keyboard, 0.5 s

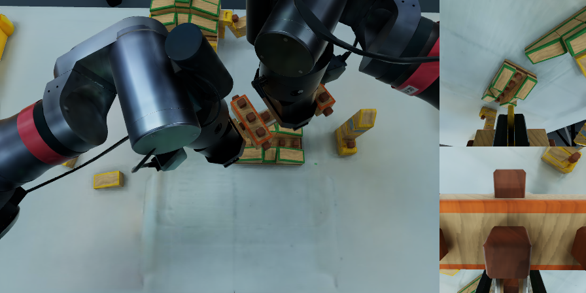R 117 473 216, 10 99 -2, 48 -7 -88, 31. L 12 465 159, 32 94 11, -48 7 87, 6. Camera 623, 1 96 29, 100 -1 0

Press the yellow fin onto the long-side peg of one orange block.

R> d1 x31 L> d8 r1 w5 x6
